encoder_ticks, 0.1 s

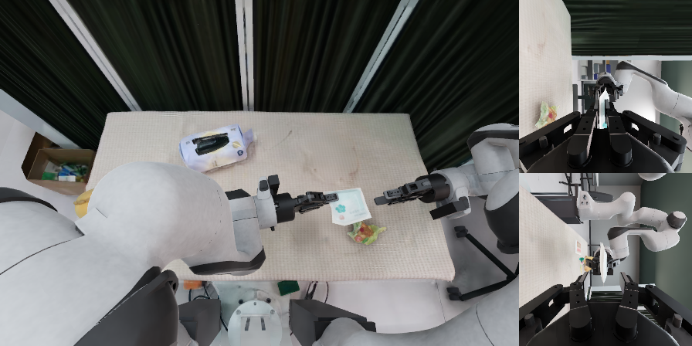R joints -30 36 -13 -112 45 60 62, 371 -341 189, -21 98 1, 1 -1 100, 47. L joints -27 18 -6 -146 -133 104 34, 369 -196 181, 20 -98 -1, 1 -1 100, 7. Camera 170 -2 831, 39 -1 -92, 1 -100 1
1711,2463,1902,779,2558,2731,2751,47,1737,2253,1977,391,532,3226,2437,7

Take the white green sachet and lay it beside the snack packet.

1710,2458,1901,778,2559,2733,2752,46,1739,2253,1978,391,533,3222,2437,0
